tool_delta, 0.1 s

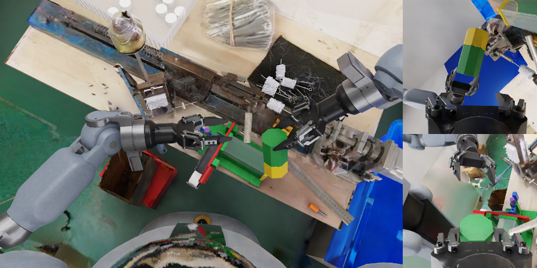R 176 773 201, -70 65 -30, 8 49 87, 58. L 62 766 222, 100 -1 6, -4 69 72, 80. Camera 1044, 0 96 27, 100 0 0

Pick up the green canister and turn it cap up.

R502500499500500500489 L512497525505513512499
